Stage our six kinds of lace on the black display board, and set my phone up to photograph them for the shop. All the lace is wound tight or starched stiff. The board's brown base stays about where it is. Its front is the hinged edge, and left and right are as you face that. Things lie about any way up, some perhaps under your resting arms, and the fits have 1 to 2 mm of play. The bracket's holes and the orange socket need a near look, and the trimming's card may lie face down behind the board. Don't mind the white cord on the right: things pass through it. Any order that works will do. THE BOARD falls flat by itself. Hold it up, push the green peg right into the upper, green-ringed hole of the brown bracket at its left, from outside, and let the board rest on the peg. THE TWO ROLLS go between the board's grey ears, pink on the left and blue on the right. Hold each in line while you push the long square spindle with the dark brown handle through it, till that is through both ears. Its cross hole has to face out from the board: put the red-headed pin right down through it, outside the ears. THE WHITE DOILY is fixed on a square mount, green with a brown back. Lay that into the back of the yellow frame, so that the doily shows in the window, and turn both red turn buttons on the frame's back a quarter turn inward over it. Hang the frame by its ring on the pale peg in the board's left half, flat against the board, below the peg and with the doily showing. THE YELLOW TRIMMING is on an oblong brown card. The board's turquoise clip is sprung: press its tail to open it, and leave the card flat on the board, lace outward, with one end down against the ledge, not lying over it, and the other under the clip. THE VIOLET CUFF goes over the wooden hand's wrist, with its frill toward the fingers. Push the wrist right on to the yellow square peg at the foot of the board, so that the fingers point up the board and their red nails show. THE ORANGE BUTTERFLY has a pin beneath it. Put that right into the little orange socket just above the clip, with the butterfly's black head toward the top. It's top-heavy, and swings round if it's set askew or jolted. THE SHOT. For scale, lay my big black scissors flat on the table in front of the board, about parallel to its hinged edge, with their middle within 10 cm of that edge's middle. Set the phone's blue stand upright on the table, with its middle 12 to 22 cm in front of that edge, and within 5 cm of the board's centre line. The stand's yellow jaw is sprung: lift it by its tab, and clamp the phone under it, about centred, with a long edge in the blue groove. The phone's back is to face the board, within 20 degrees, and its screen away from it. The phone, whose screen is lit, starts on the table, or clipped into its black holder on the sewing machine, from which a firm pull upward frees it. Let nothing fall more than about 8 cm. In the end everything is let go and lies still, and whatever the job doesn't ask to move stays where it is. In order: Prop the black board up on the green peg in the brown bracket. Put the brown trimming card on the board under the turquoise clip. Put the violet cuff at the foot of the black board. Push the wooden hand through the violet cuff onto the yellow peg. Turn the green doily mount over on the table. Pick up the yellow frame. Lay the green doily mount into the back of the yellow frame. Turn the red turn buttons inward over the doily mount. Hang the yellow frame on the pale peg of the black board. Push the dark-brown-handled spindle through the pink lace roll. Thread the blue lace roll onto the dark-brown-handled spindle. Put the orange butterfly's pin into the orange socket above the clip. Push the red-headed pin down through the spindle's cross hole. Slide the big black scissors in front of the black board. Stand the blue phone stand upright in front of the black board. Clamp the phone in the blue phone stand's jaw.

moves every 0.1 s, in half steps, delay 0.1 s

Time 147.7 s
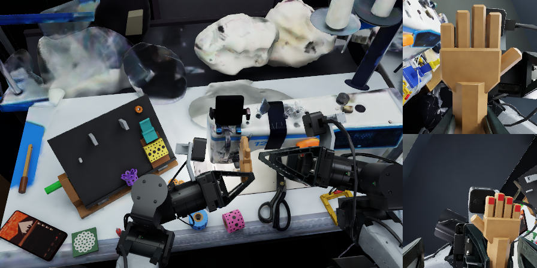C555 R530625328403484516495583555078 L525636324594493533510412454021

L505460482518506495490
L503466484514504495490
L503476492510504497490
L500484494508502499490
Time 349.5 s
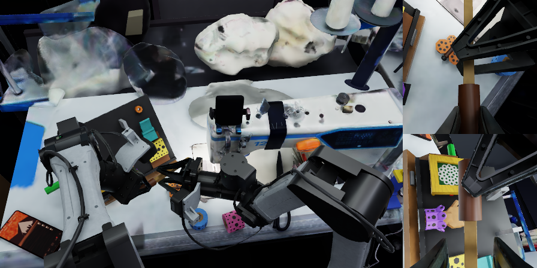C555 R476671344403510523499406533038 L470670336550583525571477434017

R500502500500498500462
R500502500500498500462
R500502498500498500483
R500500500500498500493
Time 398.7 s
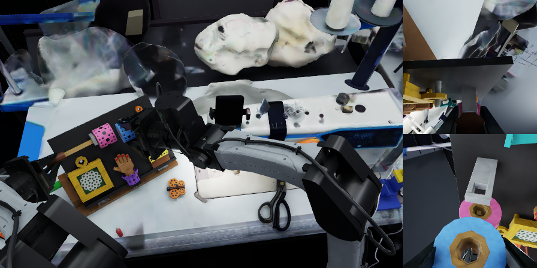C555 R456655364415537538523590463048 L418663351527545585467421552017

hold
hold
hold
hold
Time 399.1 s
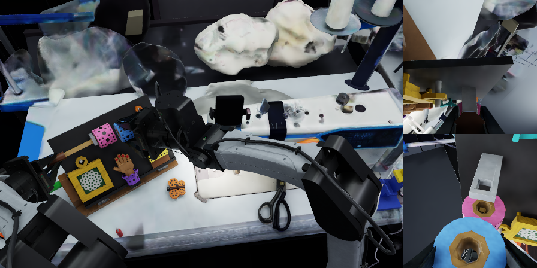C555 R455654364414536537523591465048 L418663351527545585467421552017

R500504504
R497506508500498500490
R497510510498498502490
R497510510498496502490
R495510508
R493506507
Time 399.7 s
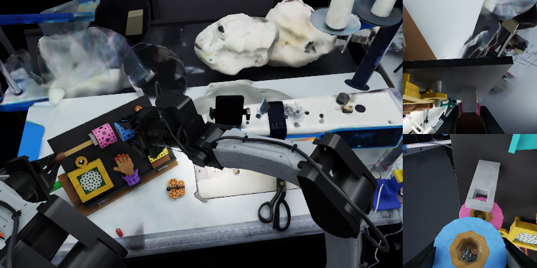C555 R455656366414536536523590464048 L418663351527545585467421552017

R491506507
R491506507
R494504504
R498502502
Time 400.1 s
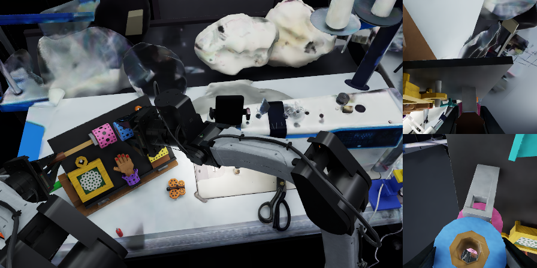C555 R454657367414536535523591464048 L418663351527545585467421552017

R500504502
R500504502
R498506500
R494506498
R492506497
R490506497
R492508497
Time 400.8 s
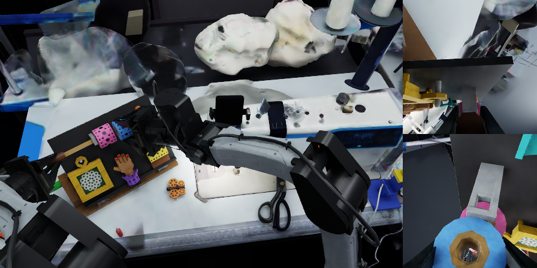C555 R453657367413535535522591465048 L418663351527545585467421552017

R490510495
R492510495
R492510495
R494508496
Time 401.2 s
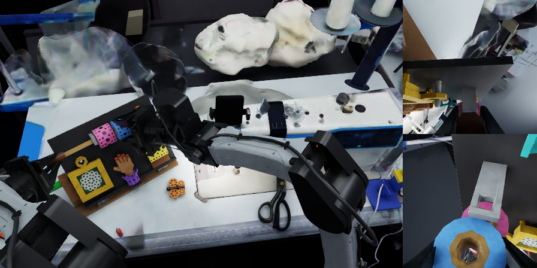C555 R452657367413535534523591465048 L418663351527545585467421552017

R496502496
R496502498
R496504500
R496506502
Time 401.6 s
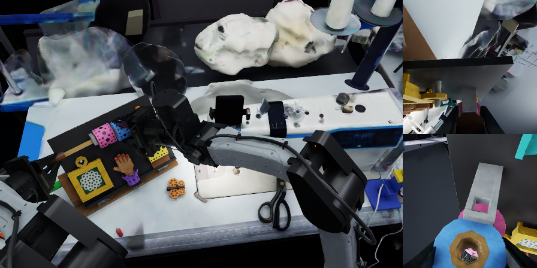C555 R452658367413535534523591465048 L418663351527545585467421552017

R496508504
R496508506
R496506506
R495506510
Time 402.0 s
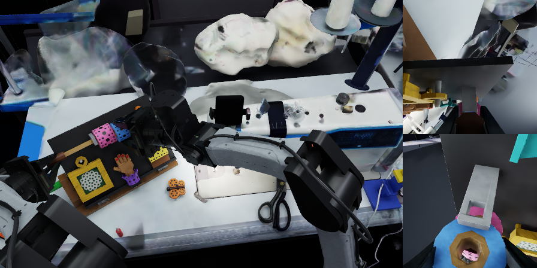C555 R451659367413536534523590464048 L418663351527545585467421552017

R493506511
R495508514
R495510514
R497512514
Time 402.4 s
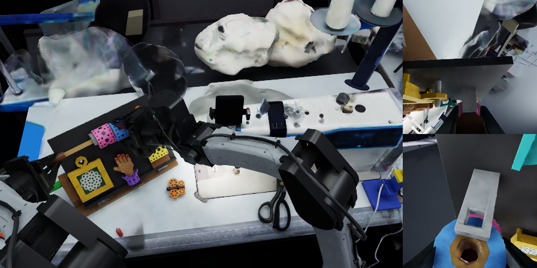C555 R450660368413536534523590464048 L418663351527545585467421552017

R495510514
R495510514
R495510514
R495508512
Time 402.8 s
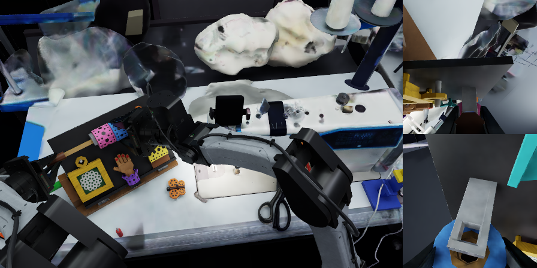C555 R449662370413536535523590464048 L418663351527545585467421552017

R497506508
R500502506
R502500504
R502498504
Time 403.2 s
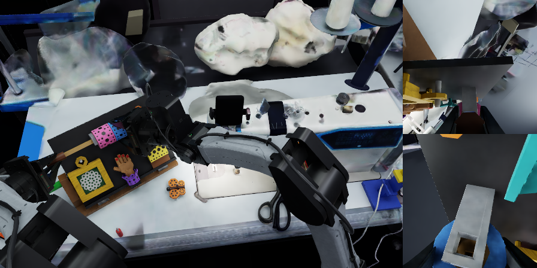C555 R448663371413536535523590464048 L418663351527545585467421552017

R502500504
R502500504
R502500504
hold
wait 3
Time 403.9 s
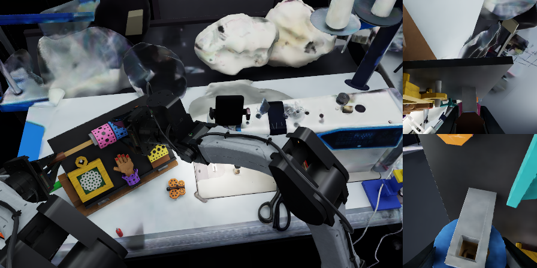C555 R449663372414536535523591464048 L418663351527545585467421552017

hold
L500500502
L498500504502504498500
L498500504
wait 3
